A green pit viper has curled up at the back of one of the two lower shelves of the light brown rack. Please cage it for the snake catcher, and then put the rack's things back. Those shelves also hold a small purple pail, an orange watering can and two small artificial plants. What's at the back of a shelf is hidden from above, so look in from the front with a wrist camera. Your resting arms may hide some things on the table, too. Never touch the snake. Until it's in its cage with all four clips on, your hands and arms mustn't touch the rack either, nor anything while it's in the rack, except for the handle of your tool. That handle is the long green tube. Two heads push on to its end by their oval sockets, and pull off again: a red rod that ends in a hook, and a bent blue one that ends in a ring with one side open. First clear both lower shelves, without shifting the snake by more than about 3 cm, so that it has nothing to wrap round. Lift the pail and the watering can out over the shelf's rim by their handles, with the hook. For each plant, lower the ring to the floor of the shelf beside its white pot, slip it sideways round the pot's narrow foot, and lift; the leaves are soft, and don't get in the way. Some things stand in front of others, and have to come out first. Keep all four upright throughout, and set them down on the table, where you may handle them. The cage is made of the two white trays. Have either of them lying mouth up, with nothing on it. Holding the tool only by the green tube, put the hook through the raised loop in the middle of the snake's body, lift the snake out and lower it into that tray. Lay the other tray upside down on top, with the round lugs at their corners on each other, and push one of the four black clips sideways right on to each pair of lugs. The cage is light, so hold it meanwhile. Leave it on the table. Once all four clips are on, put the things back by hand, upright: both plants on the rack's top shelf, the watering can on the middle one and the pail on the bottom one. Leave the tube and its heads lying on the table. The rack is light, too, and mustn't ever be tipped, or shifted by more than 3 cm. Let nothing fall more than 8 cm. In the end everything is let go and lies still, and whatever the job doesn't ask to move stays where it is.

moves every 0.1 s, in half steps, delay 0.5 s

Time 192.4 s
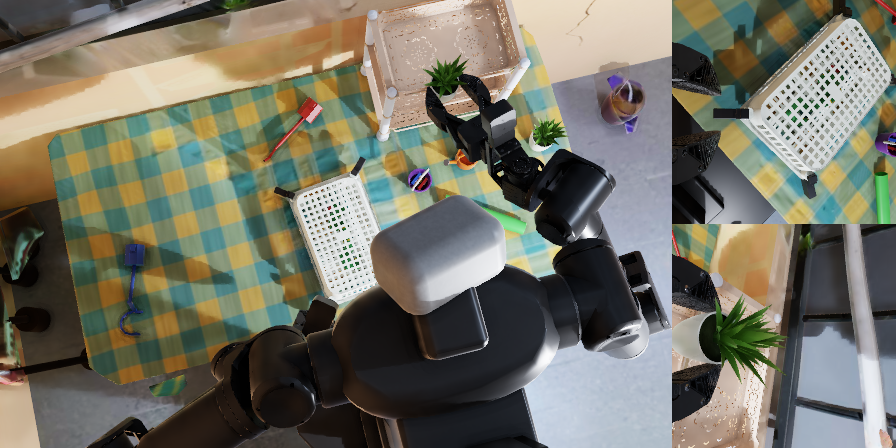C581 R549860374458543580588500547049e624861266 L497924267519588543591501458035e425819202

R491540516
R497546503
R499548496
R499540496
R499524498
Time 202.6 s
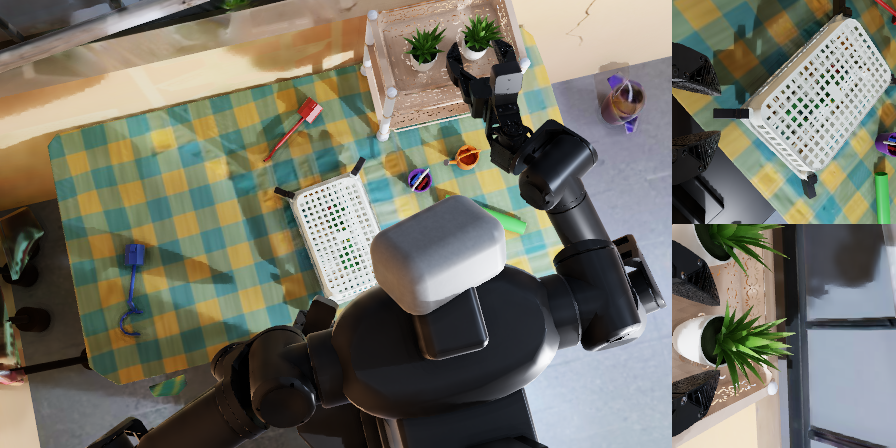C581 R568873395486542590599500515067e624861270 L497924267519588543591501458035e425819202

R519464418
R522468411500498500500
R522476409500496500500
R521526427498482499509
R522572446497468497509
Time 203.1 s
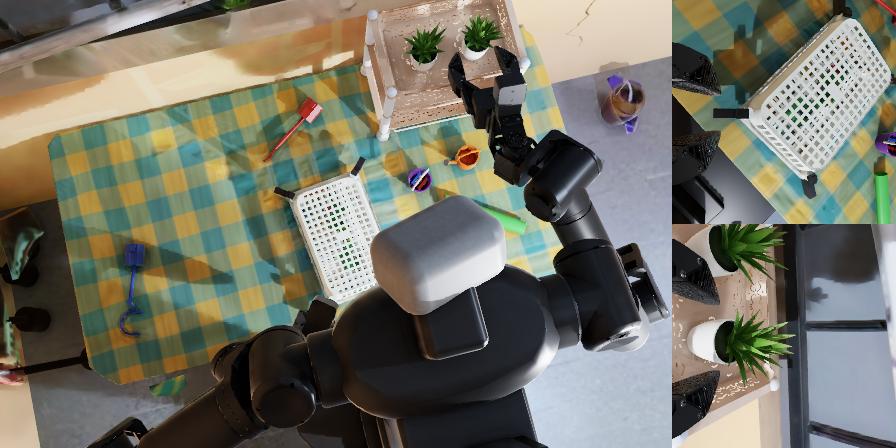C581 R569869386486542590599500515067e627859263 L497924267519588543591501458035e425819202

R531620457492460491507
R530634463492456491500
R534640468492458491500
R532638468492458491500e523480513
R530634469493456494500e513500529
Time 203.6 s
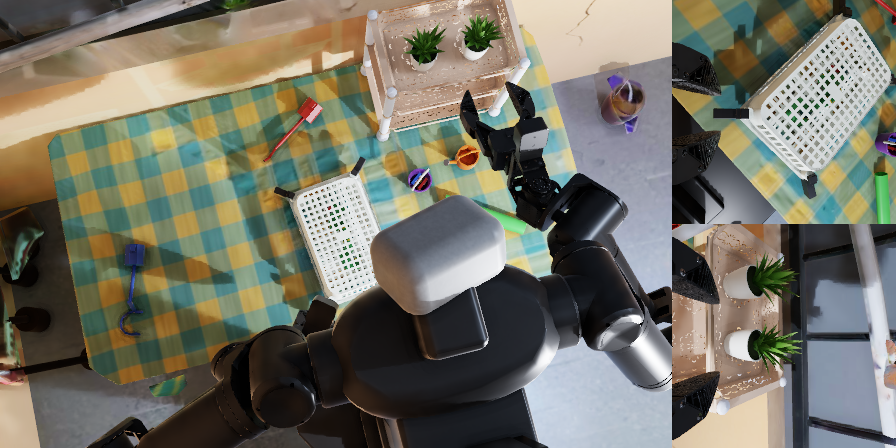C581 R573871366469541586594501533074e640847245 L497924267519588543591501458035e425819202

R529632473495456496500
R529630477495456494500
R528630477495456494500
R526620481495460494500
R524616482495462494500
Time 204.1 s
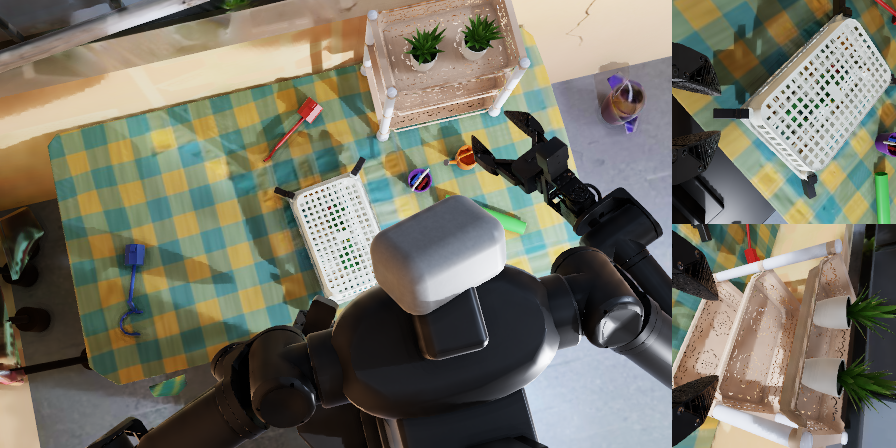C581 R577902358439545565572499569075e651838246 L497924267519588543591501458035e425819202

R515580492497474497500e457548556
R510554501499486498500e464536539
R505520506
R505508506
hold
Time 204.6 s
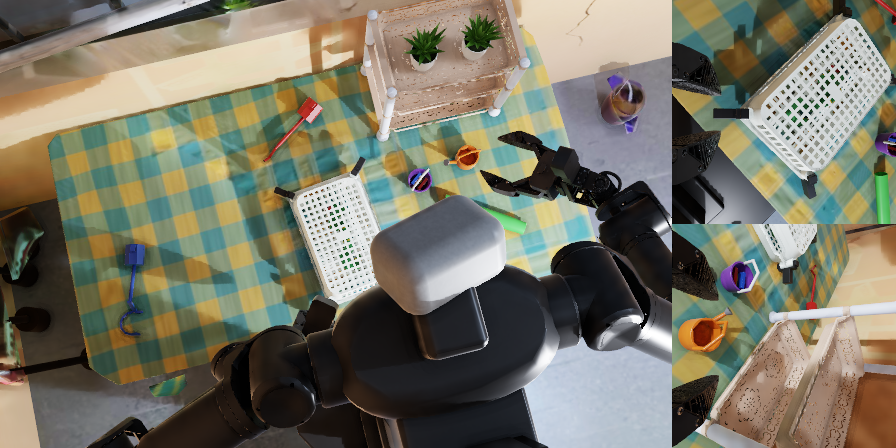C581 R582932350421550535541500591075e648845260 L497924267519588543591501458035e425819202

hold
hold
R493504502
R486508504
R472518511
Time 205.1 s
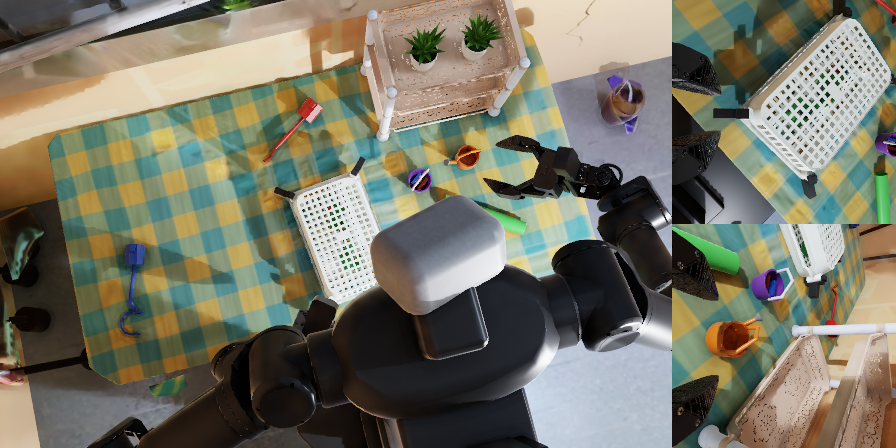C581 R583936351419550532537500593075e643850266 L497924267519588543591501458035e425819202

R461524518
R455526520
R457526521
R468518516
R480510513
R493506508500500500460
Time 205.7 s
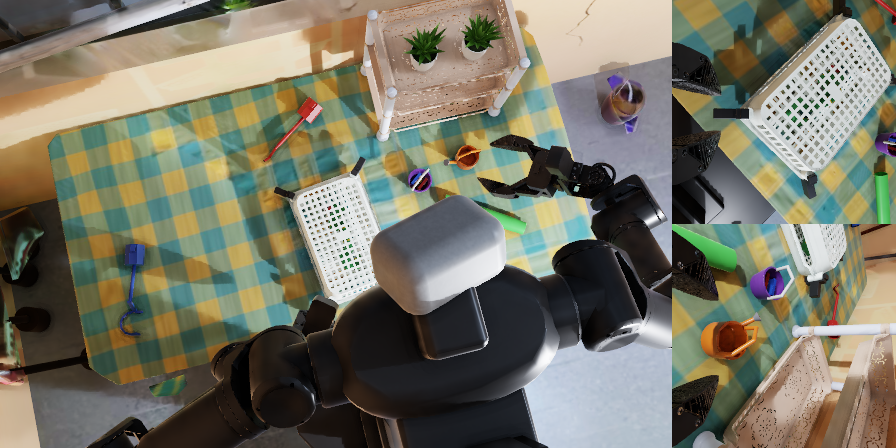C581 R578940352419550531536500593075e640852268 L497924267519588543591501458035e425819202

R497502503500500500460
R499500502500500500460
R500500500500500500460
R500500500500500500460
R500500500500500500460
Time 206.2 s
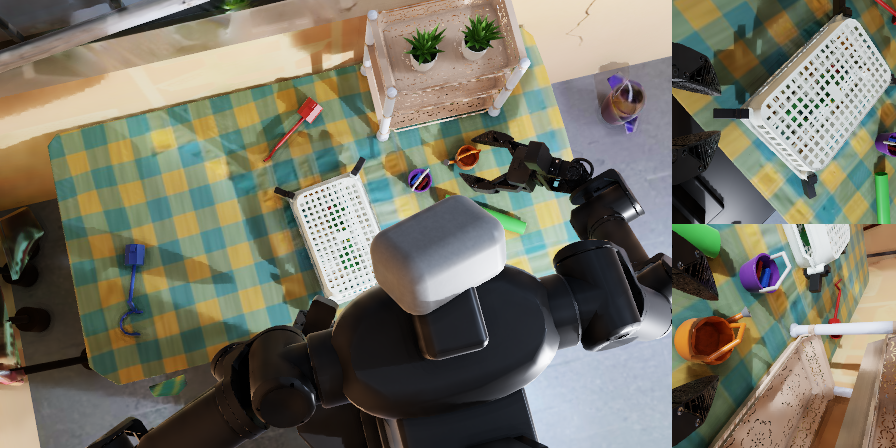C581 R571944356419550531536500593059e634856272 L497924267519588543591501458035e425819202

R500500500500500500460
R500488500
R500476500
R503444497500510500490
R503420490500518500490
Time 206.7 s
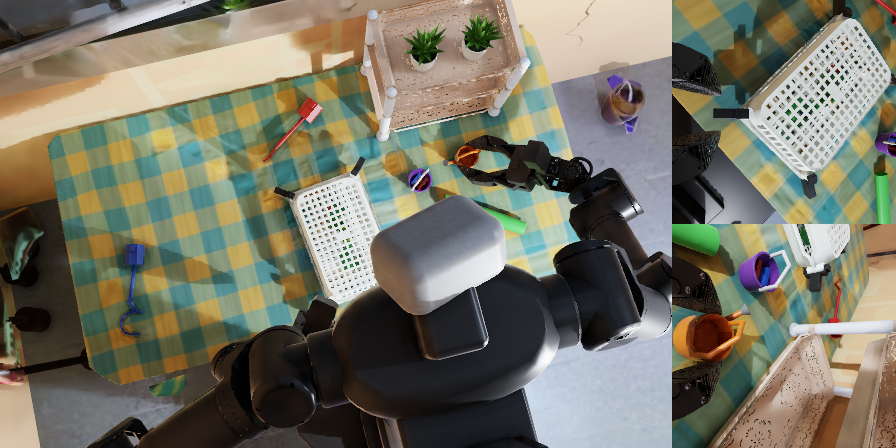C581 R571944356419550531536500593047e635856271 L497924267519588543591501458035e425819202

R501402469502538501490
R502396457502556501490
R492396464499562502490e485462350
R487394496499568502490e443488371
R479390538503566503490
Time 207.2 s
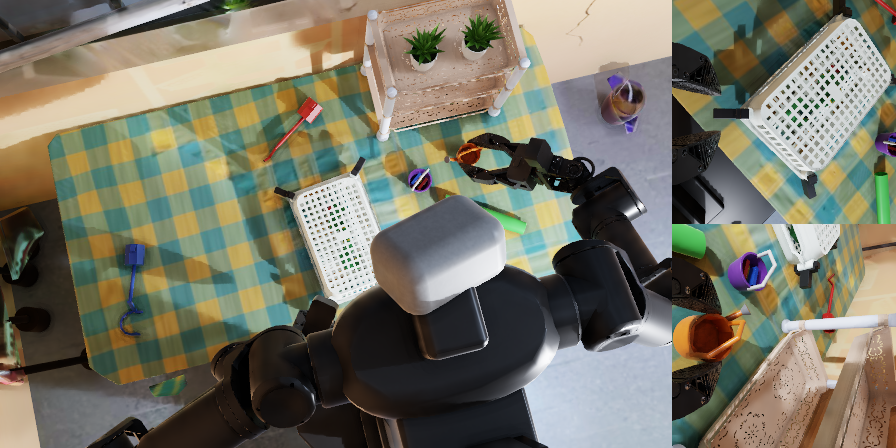C581 R572932356424550541547500588047e638851259 L497924267519588543591501458035e425819202

R472396561503562503490
R474420555503544503490
R474438538505526506490
R492472521502512501490e488514513
R493488508e507502510
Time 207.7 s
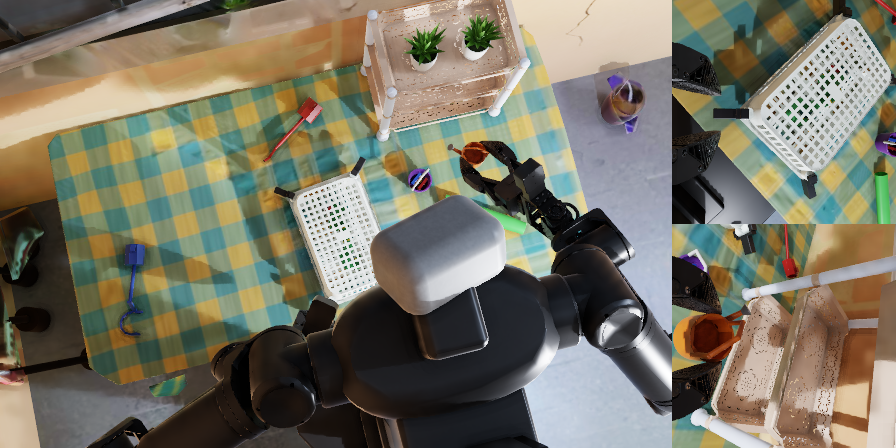C581 R571909356461552576589499546048e635847236 L497924267519588543591501458035e425819202

hold
hold
hold
hold
R498498508
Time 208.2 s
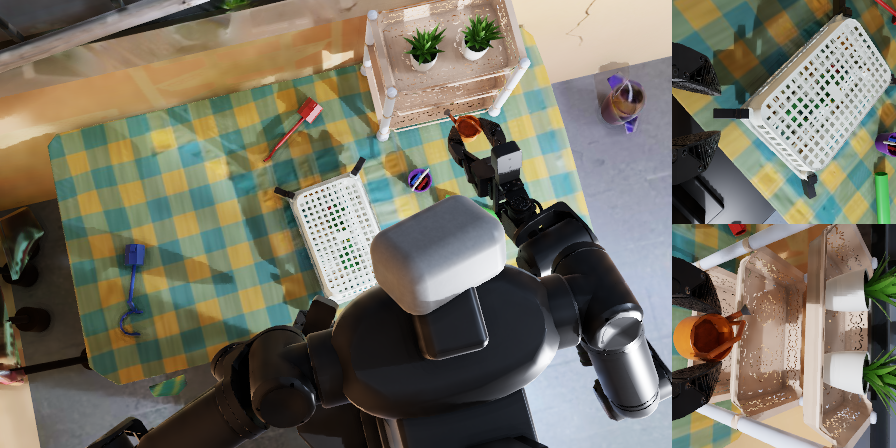C581 R568899362474550582595500530047e624853234 L497924267519588543591501458035e425819202

R496498513
R492500533
R489502547e503522553
R485498558e502524565
R484498562
R482498563
R482496563
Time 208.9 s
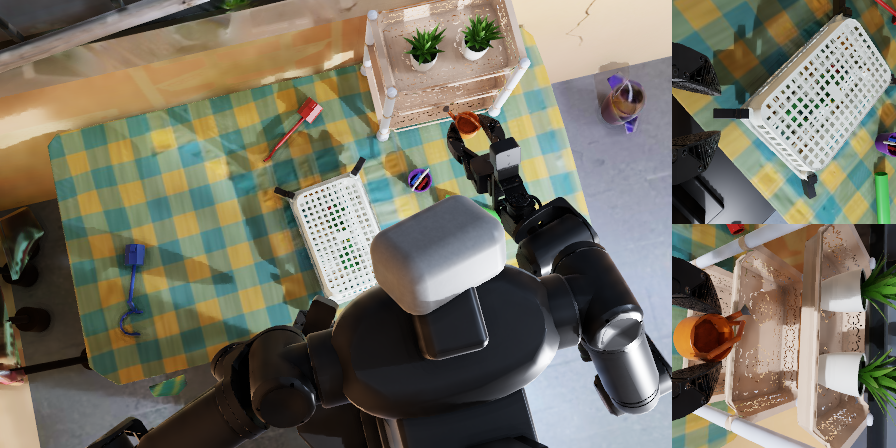C581 R567899365474551582595500531047e624855239 L497924267519588543591501458035e425819202

R482498561
R482498561e492512564
R486508548e500506552
R493518538
R495534517
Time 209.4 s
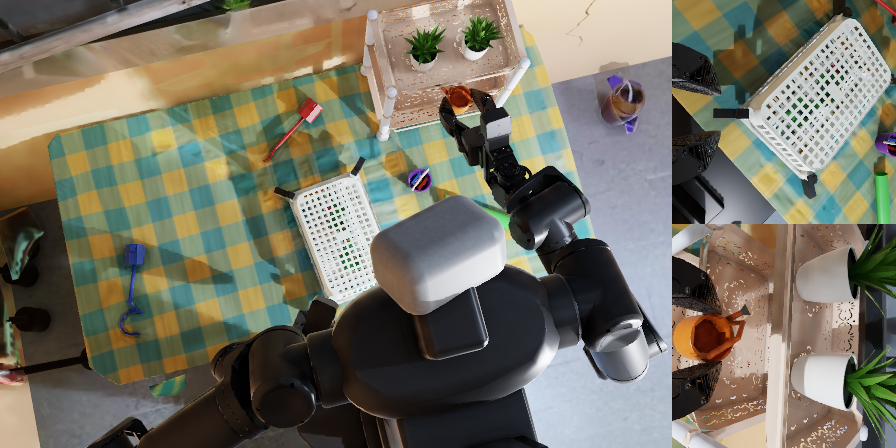C581 R563899380474551582595500530047e622860253 L497924267519588543591501458035e425819202

R496542505
R497540497
R499534496
R499520498e513496506
R499514496e517494507
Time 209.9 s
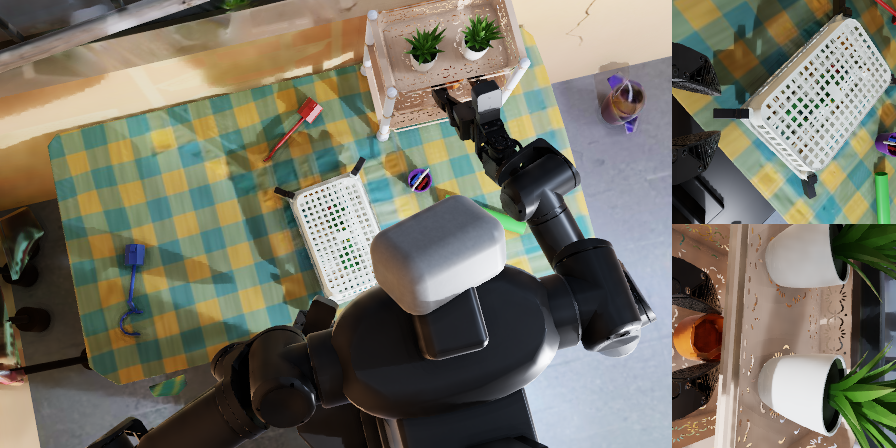C581 R560902391474550583595500530047e620863263 L497924267519588543591501458035e425819202

R502506501
hold
hold
hold
hold
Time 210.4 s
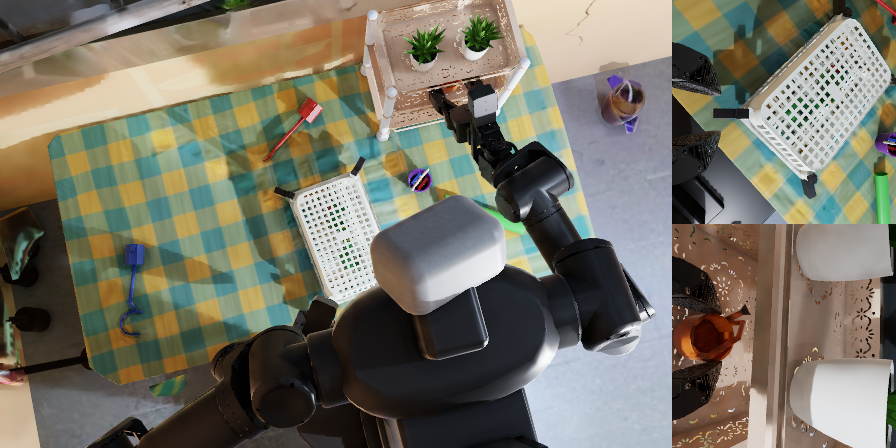C581 R560909391474550582595500530047e620863264 L497924267519588543591501458035e425819202

R501500498500500500522
R501500498500500500522
R501500498500500500520
R501502498500500500509
R502498492
R504494485
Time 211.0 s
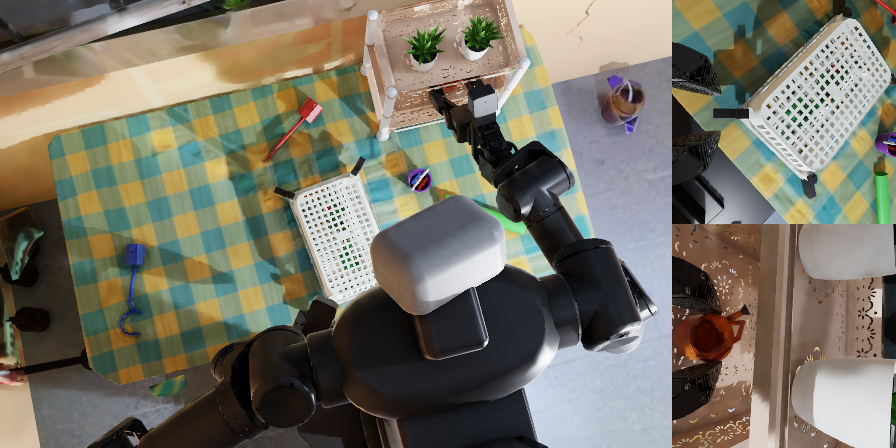C581 R560909391474550583595500530048e621862265 L497924267519588543591501458035e425819202

R511482468e528488477
R517474455e533484464
R520470437
R522470423
R521480412
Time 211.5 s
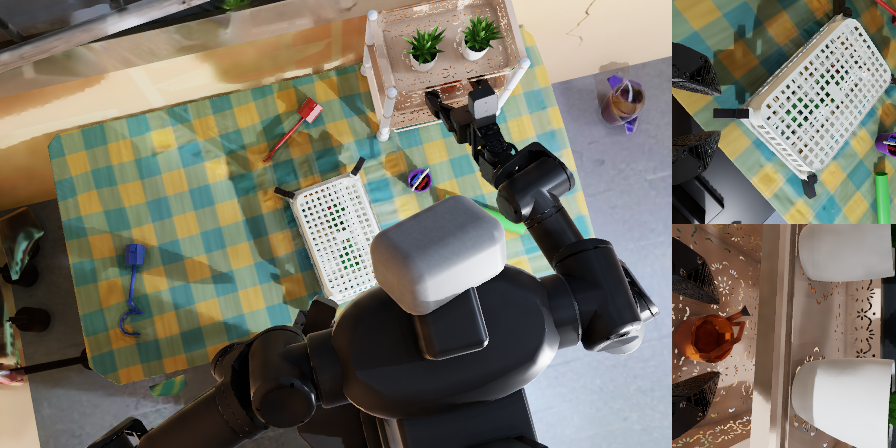C581 R560908389473550583595500531068e623861262 L497924267519588543591501458035e425819202

R518484407
R507518398498500499508
R496544393498498499508
R484572383494496500506e492464421
R481582384494498498500e481470428
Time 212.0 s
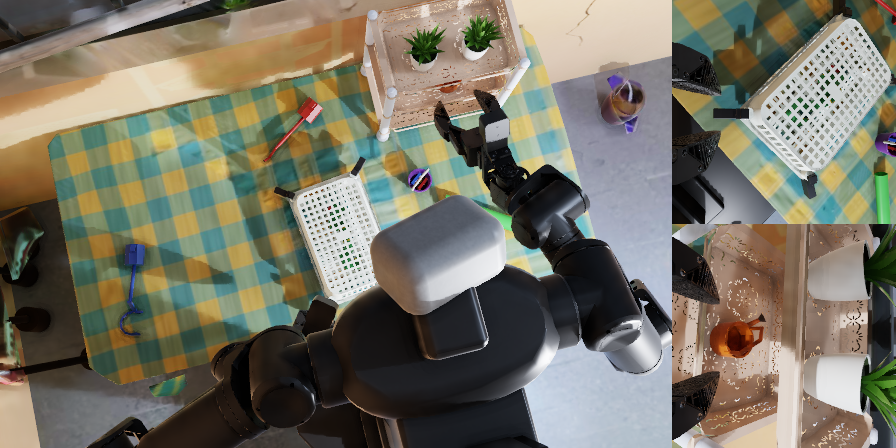C581 R565901371474550583595500530068e630855248 L497924267519588543591501458035e425819202

R474590397
R466596407496498501500
R457600431496496501500
R450604450494496498500
R457574475
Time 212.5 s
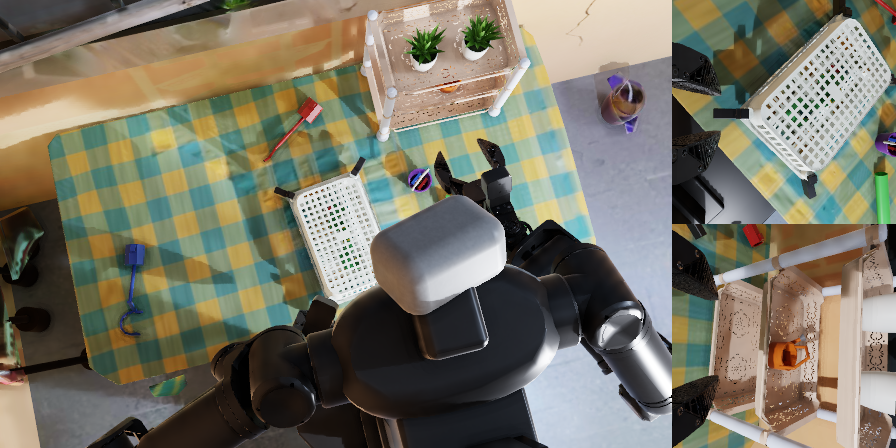C581 R562913346473549583595499532076e631848233 L497924267519588543591501458035e425819202

R470548487
R488520499e498512520
R496506501e510506517
hold
hold
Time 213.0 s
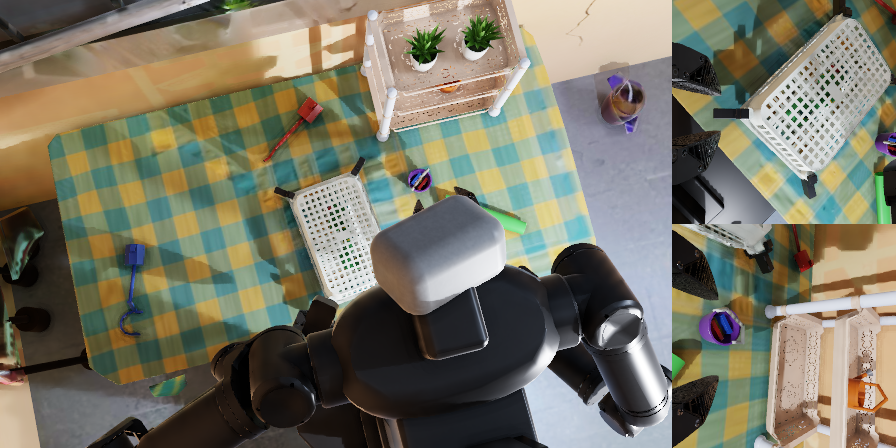C581 R553934332471552581594500534076e624850229 L497924267519588543591501458035e425819202

hold
hold
R498504508
R494508513
R488516528
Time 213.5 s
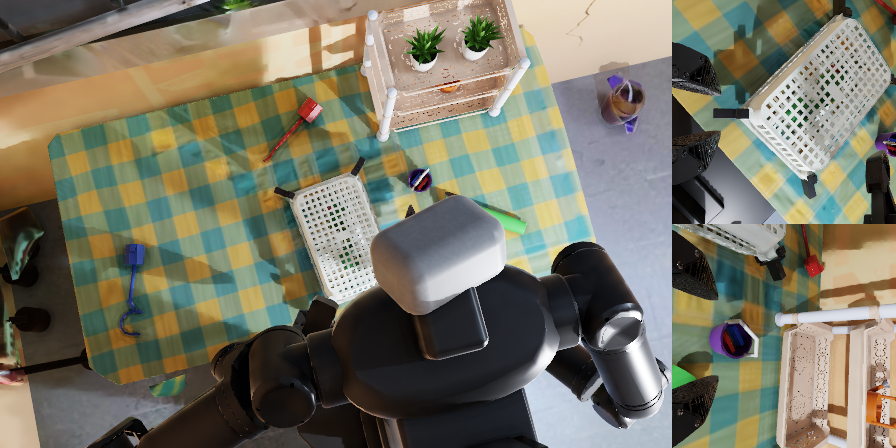C581 R551936332471552581594500534076e622853232 L497924267519588543591501458035e425819202

R485524539e490526543
R482526547e489528551
R482524549
R486518535
R489510522
R493506508500500500460e503506520
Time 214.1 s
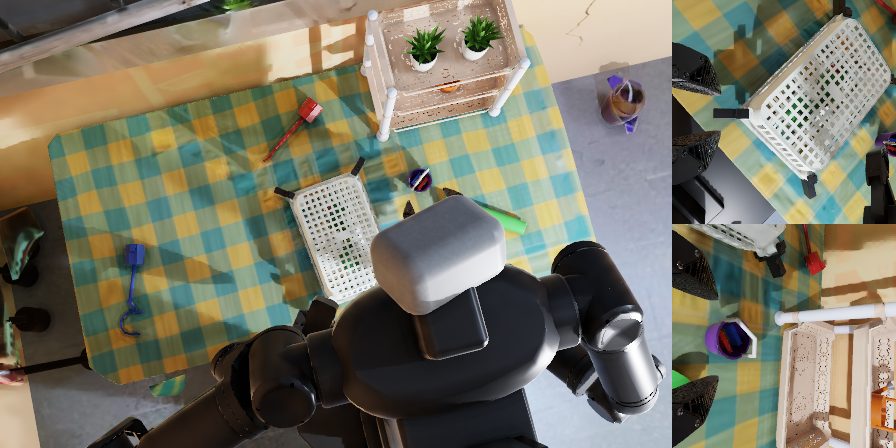C581 R550940337471552581594501533076e620855236 L497924267519588543591501458035e425819202

R495502503500500500460e508502515
R498500501500498500460
R498500499500500500460
R500500500500500500460
R498500499500500500460
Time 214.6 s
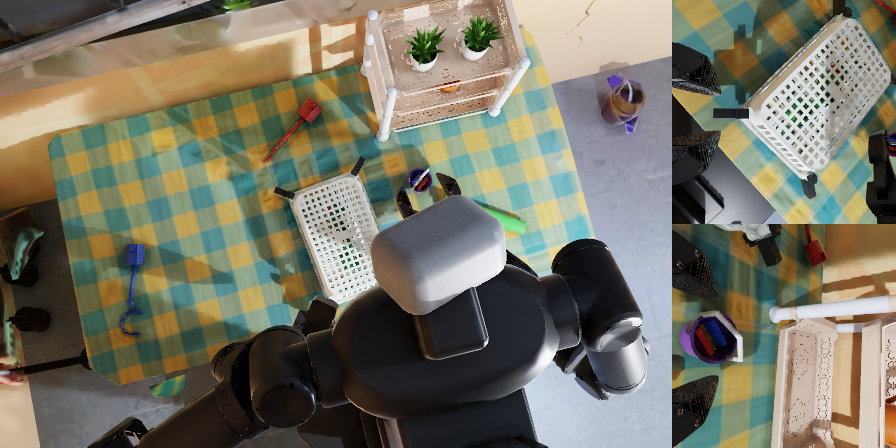C581 R547944344472552581594500533069e618859243 L497924267519588543591501458035e425819202

hold
R498488499
R498474499
R504452514501502502490
R513438529501506502490
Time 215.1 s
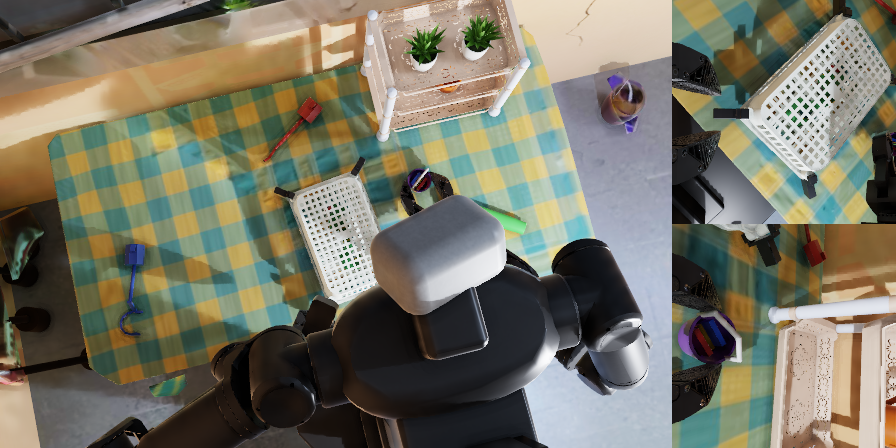C581 R547944344471551581594500533051e619859245 L497924267519588543591501458035e425819202

R529448565502512501490
R540464591502518501490e500512535
R536476583502516501490
R520480560502508501490
R511492528
R504492514
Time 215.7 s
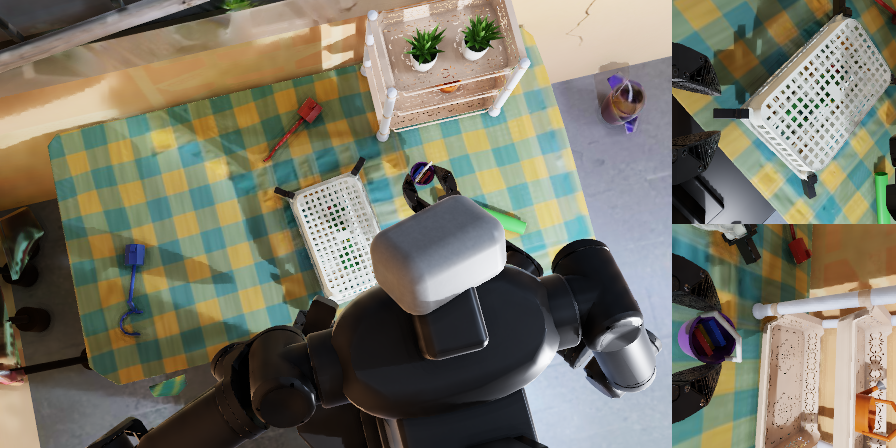C581 R550935349474552581595500530051e622858245 L497924267519588543591501458035e425819202

R499496504
hold
hold
hold
hold
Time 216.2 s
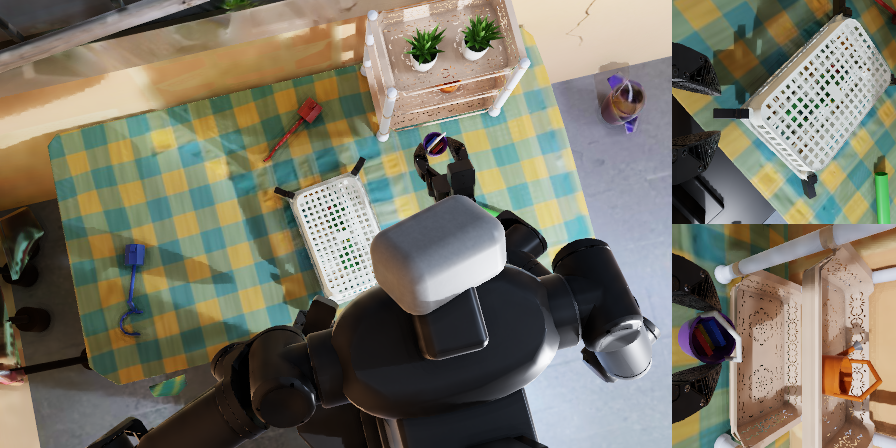C581 R555932362481552583597500522051e621860251 L497924267519588543591501458035e425819202

R497498510
R497498518
R493500538
R489502553
R486498565
R486498569
R486500569e482510561
R486500569e484508564
R487506559
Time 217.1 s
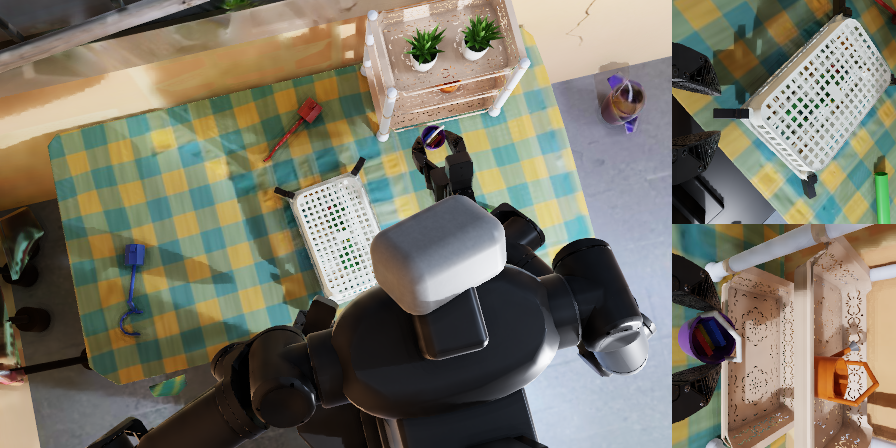C581 R554932368481552583597500523051e619862255 L497924267519588543591501458035e425819202

R488512549
R490530526
R495542511
R499546498
R499538496e498498522
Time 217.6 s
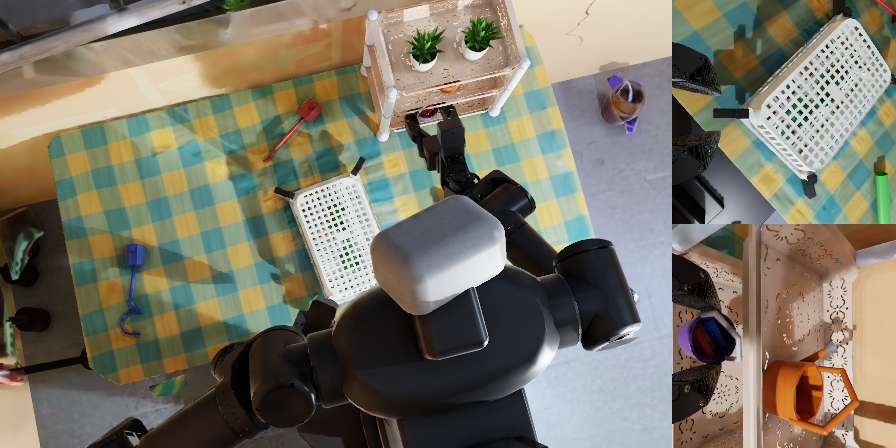C581 R550932385481552584598500522051e614864267 L497924267519588543591501458035e425819202

R499522498e506498523
R501514498
R501506498
R501504498
hold
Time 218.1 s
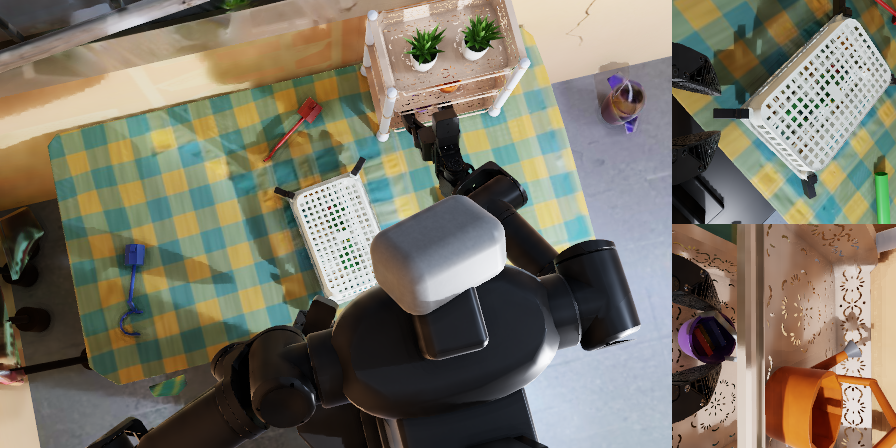C581 R549940388481552584598501522051e609865273 L497924267519588543591501458035e425819202

hold
hold
hold
hold
R502500501500500500522
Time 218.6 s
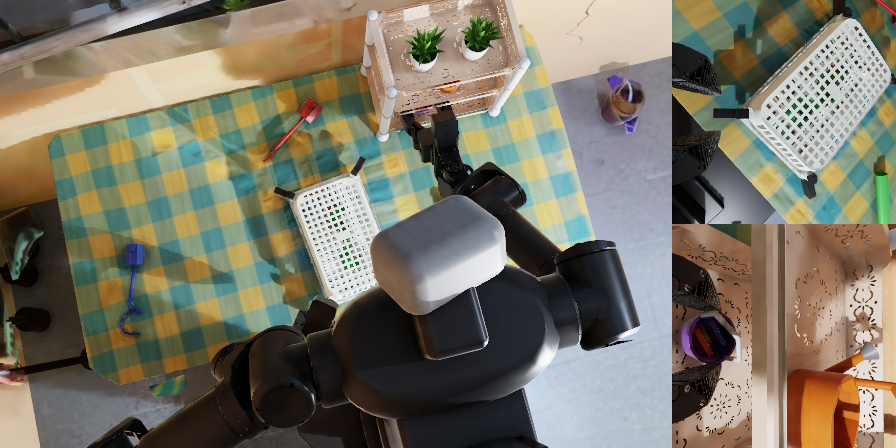C581 R549942388481552583597500522051e610865275 L497924267519588543591501458035e425819202

R500500500500500500522
R500500500500500500520
R502500501500500500509
R502498494e517496507
R504494487e524494505
R506482471
R506474456
R513476435
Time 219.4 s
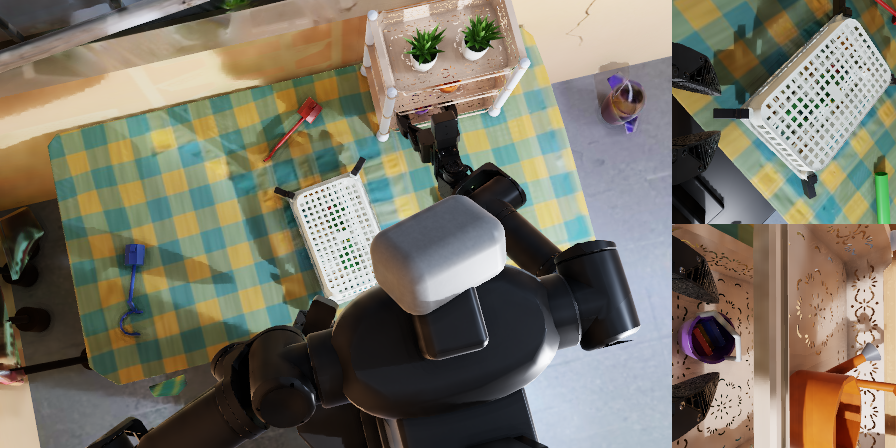C581 R549942388481552583597500522072e611865275 L497924267519588543591501458035e425819202

R516474423
R517478413
R518478409
R520486404
R521492398e530474425
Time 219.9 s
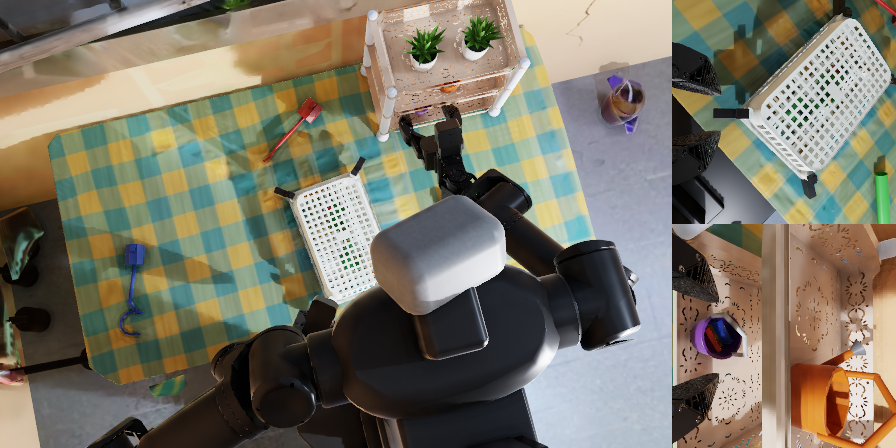C581 R551936380481551584598500522072e618863270 L497924267519588543591501458035e425819202

R515502419e516480438
R512504445
R507498477
R505500491
hold
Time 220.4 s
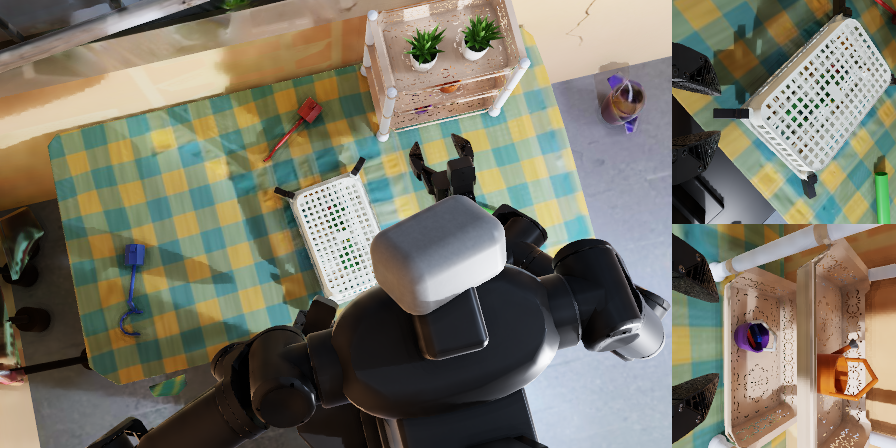C581 R556931358481551584597500523072e628859258 L497924267519588543591501458035e425819202

hold
hold
hold
hold
hold
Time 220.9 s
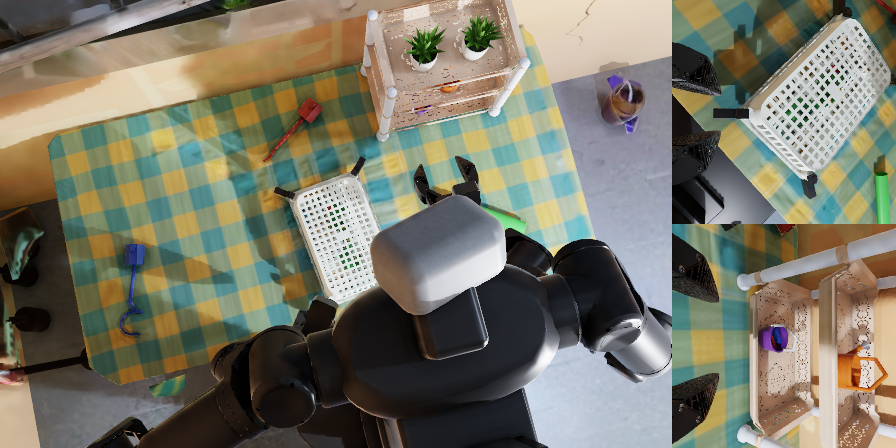C581 R557932351481552583597501522072e630856250 L497924267519588543591501458035e425819202

hold
hold
hold
hold
hold
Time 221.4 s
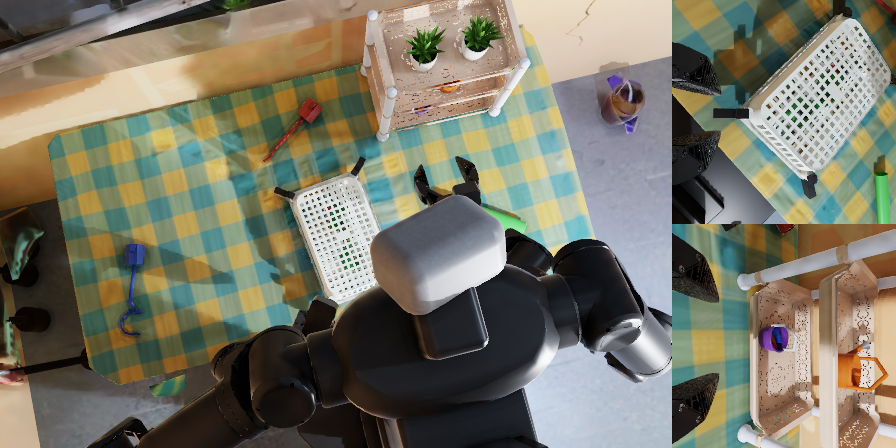C581 R557932351481552583597500522072e630856250 L497924267519588543591501458035e425819202

hold
hold
hold
hold
hold
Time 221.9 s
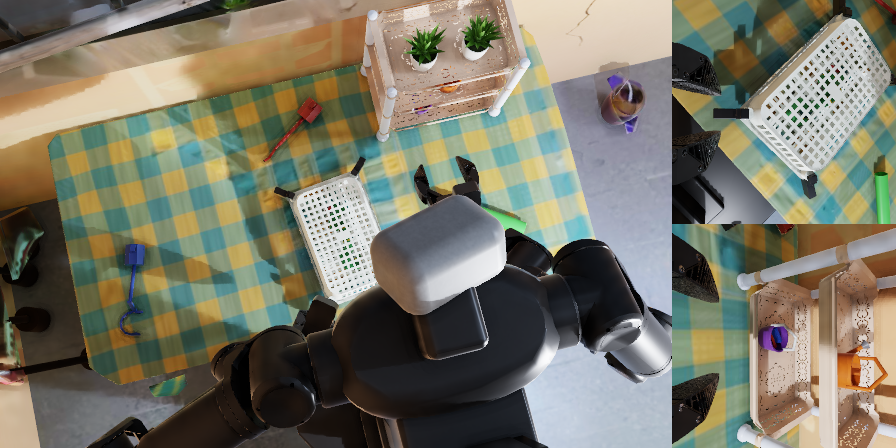C581 R557932351481552583597500522072e630856250 L497924267519588543591501458035e425819202

done
